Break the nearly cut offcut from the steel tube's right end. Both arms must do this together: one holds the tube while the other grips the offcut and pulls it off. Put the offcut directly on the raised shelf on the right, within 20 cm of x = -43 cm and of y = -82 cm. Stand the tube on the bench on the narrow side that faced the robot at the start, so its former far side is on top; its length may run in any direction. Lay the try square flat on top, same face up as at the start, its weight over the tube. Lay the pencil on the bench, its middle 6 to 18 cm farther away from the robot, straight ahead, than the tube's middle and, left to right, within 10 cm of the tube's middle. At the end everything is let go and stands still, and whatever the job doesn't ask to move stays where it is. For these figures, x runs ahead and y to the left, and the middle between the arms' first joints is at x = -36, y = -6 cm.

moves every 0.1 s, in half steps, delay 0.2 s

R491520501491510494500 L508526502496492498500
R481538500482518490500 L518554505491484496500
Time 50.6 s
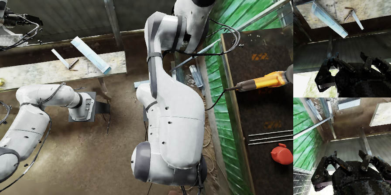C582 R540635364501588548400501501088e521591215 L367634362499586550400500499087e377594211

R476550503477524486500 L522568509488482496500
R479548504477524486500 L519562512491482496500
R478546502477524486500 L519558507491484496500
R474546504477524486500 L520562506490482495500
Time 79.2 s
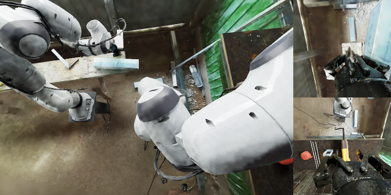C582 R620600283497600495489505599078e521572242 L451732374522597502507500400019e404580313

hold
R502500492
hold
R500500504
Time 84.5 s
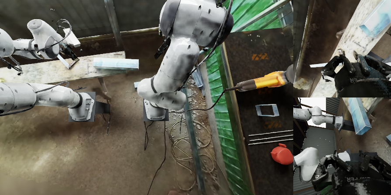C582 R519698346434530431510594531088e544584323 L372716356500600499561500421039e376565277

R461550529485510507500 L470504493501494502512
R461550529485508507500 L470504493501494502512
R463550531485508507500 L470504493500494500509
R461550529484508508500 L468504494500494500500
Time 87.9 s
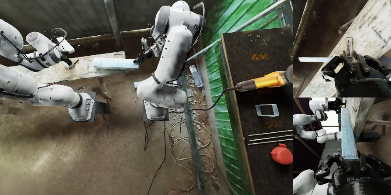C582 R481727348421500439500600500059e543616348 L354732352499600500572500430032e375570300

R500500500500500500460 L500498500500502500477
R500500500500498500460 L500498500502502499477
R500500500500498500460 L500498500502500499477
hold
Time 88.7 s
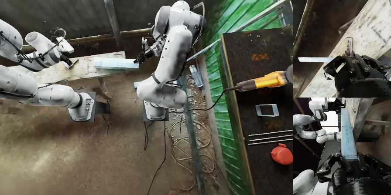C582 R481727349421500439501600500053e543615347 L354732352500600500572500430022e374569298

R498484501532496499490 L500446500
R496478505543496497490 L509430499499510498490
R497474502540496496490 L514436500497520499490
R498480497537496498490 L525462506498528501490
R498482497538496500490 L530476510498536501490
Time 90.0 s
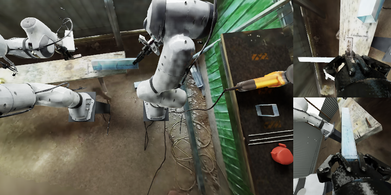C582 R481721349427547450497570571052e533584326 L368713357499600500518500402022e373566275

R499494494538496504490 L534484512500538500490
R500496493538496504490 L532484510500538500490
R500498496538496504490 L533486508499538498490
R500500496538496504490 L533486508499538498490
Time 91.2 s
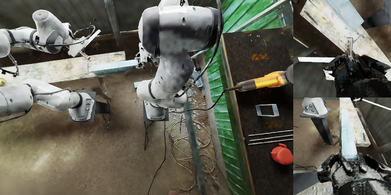C582 R481723347424564489486500599052e528572307 L390705359500600500436500423022e371566270

R504500502501500497536 L539496480500538500490
R504500502501500497528 L539498480500536500490
R503500501500500500518 L539498480499536498490
R502500499500500500509 L540500477499538498490
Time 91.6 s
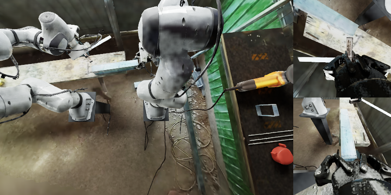C582 R481723347424564489486500599074e528572307 L398705356500600501417500445022e370566268

R523484502 L540498477498538501490
R544466506 L540498477498538501490
R559448508 L535498480500534500490
R555450505 L527500483499528498490
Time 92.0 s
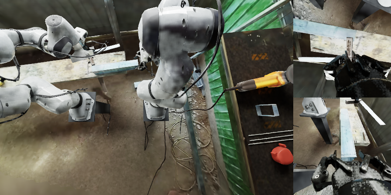C582 R483721348425565489486500599088e528571305 L406704351500600500404500471022e368566267

R547460503 L522500486499522498490
R528474504 L516500492499514498490
R523478502 L515498493500510500490
R523480502 L512498493500510500490
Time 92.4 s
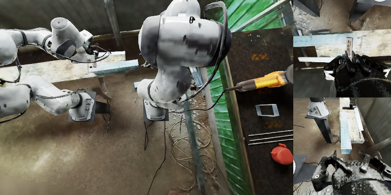C582 R494712349425565489486500599088e528568295 L411704348500600500401500490022e367567267

R527476505 L514500491500512500490e487502506
R521478503 L508500495497510499490e488502507
R514486503 L505500497497506499490
R511488503 L505498497500506500490
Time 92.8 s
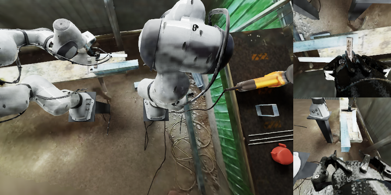C582 R499708350425565489486500599088e528567291 L414704347500600500400500497022e366567267

R513488501 L507500496
R513488501 L507500496500504500490
R511488503 L505500497500506500490
R509490504 L506500499
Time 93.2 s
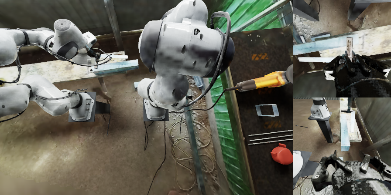C582 R501706350425565489486500599088e528567289 L415704346500600500400500501022e365567267

R506494501 L503500498
hold
hold
hold
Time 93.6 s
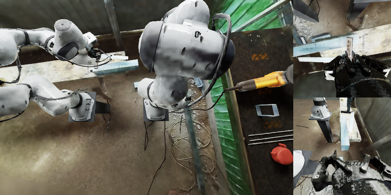C582 R503704350425565489486500599088e528567288 L415704346500600500400500503022e365567268

L525502487
L550506474
L566510466
L561512469
L539526483
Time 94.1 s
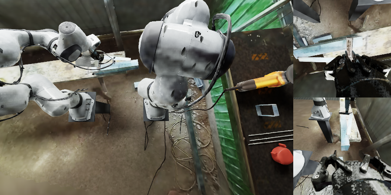C582 R503704350424565489486500599088e528567288 L422705342500600501400500503022e366567269

L521540492
L504540500
L503526501
L501508502
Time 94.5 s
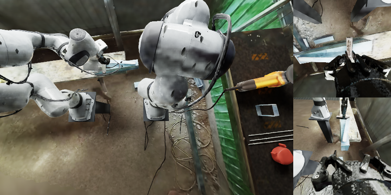C582 R503704350424565489486500599088e528567288 L429711339499600501400499503022e372566274

hold
L500502500497500499520
L499502498497500499520
L500502500500500500520
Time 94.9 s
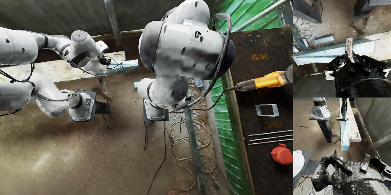C582 R503704350424565489486500599088e528567288 L429712339500600501400500503022e375565276

L500502500500500500513
hold
hold
hold
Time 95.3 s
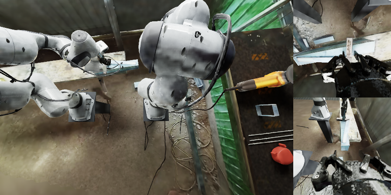C582 R503704350424565489486500599088e528566288 L429713339500600500400500503042e375565276

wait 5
L500470500
L500438500
L498404508501500502522
L493396519501500502522
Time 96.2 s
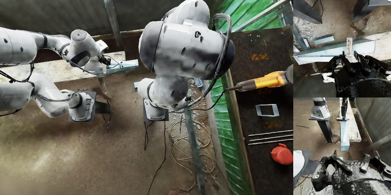C582 R503704350424565489486500599088e528566288 L430709339501600500400501503042e373566274

L494404525499500503540
L496414524499500503534
L497454511499498503526
L497488502498500501517
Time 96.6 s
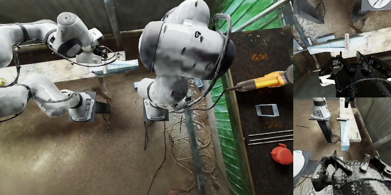C582 R503704350424565489486500599088e528566288 L429689343501600500400501503066e360568263

L498506497500500500509
hold
hold
L496500500
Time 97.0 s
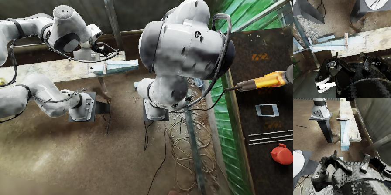C582 R503704350424565489486500599088e528566288 L430685344501600500400501503087e359569262

hold
hold
hold
hold
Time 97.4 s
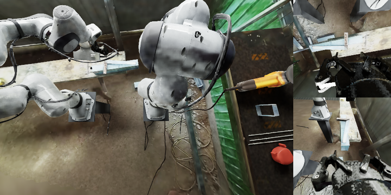C582 R503704350424565489486500599088e528566288 L429685344500600500400500503087e359569261

hold
hold
hold
hold
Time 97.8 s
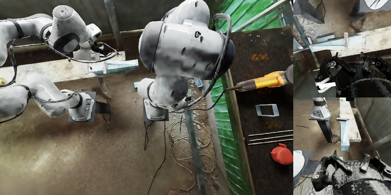C582 R503704350424565489486500599088e528566288 L429685344500600500400500503087e359569261

hold
hold
hold
hold
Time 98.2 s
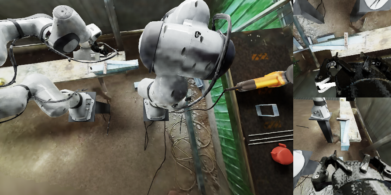C582 R503704350424565489486500599088e528566288 L429685344500600500400500503087e359569261

hold
hold
hold
hold
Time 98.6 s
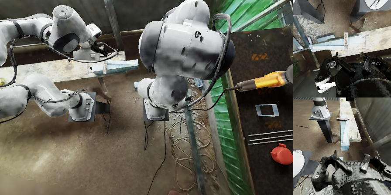C582 R503704350424565489486500599088e528566288 L429685344500600500400500503087e359569261

done
